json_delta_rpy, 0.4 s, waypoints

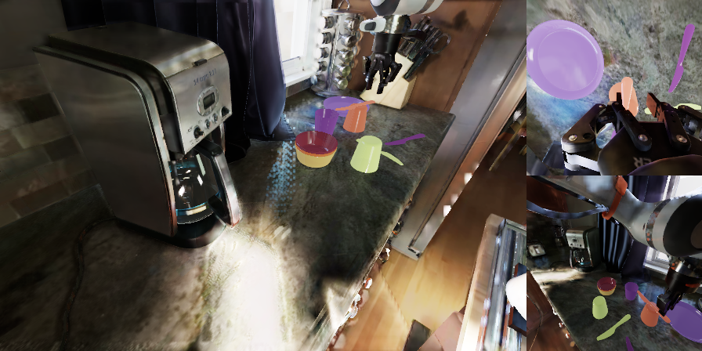R 550 -359 137, -2 1 -100, -94 35 2, 45. Camera 258 541 428, 52 -60 -61, -75 -67 1

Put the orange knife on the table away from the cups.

{"arm": {"position": {"x": 4.0, "y": -2.3, "z": -44.1}, "rotation": {"roll": -0.6, "pitch": -0.9, "yaw": 1.6}, "grip": 0.50}}
